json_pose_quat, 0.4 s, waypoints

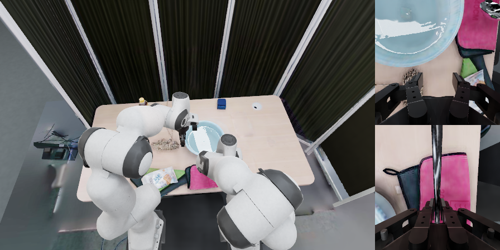R 268 -166 92, 1 -3 -100, -100 -2 -1, 10. L 407 48 164, -18 -1 -98, -98 -1 18, 50. Camera -169 27 1186, 56 -1 -83, -2 -100 -1
{"right": {"position": [0.268, -0.166, 0.092], "rotation": [0.007, 0.715, -0.699, 0.014], "gripper": 0.010}, "left": {"position": [0.407, 0.048, 0.164], "rotation": [0.066, 0.709, -0.699, -0.063], "gripper": 0.050}}

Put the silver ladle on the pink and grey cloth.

{"right": {"position": [0.267, -0.095, 0.097], "rotation": [-0.001, 0.737, -0.675, 0.001], "gripper": 0.000}, "left": {"position": [0.441, -0.026, 0.156], "rotation": [0.039, 0.691, -0.722, -0.028]}}
